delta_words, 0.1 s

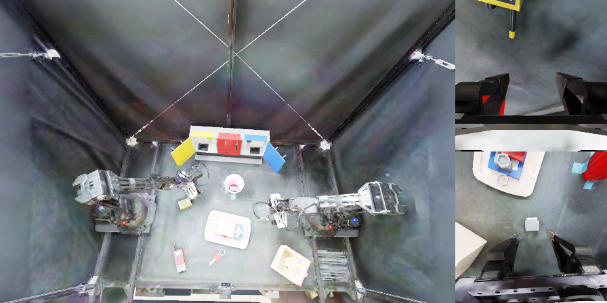R 220 1073 178, -27 96 -3, -15 -1 99, 64. L -144 1085 320, 49 85 18, -55 14 83, 63. Camera 1139, 1 90 44, 100 -1 0

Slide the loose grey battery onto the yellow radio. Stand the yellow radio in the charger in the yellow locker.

R right 4 down 7 near 3 tipnear 1 tipright 1 close 1 L left 16 down 3 near 30 tipnear 4 cw 6 tipleft 8 open 1
